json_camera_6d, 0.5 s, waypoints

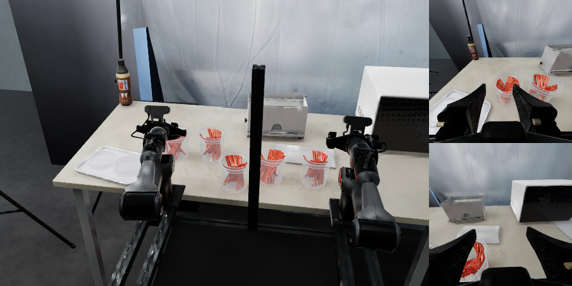R 442 -20 1263, 17 -28 94, 98 8 -16, 100. L -177 -60 1354, -1 -25 97, 99 10 4, 54. Camera 836, 0 -86 -52
{"right": {"position": [0.442, -0.020, 1.263], "rotation": [0.028, -0.957, -0.289, 0.985, 0.076, -0.155], "gripper": 0.100}, "left": {"position": [-0.177, -0.060, 1.354], "rotation": [0.104, -0.962, -0.251, 0.995, 0.097, 0.038], "gripper": 0.054}}

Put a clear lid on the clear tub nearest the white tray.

{"right": {"position": [0.486, -0.023, 1.264], "rotation": [0.169, -0.984, -0.047, 0.926, 0.175, -0.335], "gripper": 0.100}, "left": {"position": [-0.248, -0.042, 1.366], "rotation": [-0.189, -0.962, 0.196, 0.944, -0.123, 0.305], "gripper": 0.020}}
